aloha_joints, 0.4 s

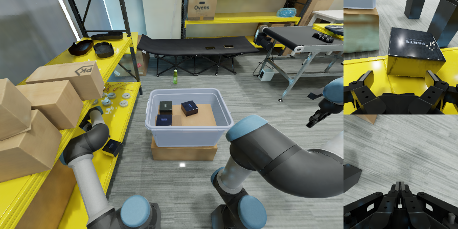R joints -242 -94 87 -82 -90 -87, 334 -589 703, 0 0 -100, 43 -90 0, 1. L joints -145 -17 34 -51 -114 153, 515 651 273, -38 -77 -51, -93 34 17, 85. Camera -120 77 1240, 69 3 -72, 2 -100 -2
[-2.526, -0.292, 0.590, -0.893, -1.998, 2.665, 1.00, -4.223, -1.646, 1.514, -1.438, -1.568, -1.522, 0.01]

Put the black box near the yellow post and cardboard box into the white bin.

[-2.712, -0.258, 0.416, -0.787, -1.698, 2.210, 1.00, -4.223, -1.646, 1.514, -1.438, -1.568, -1.522, 0.00]
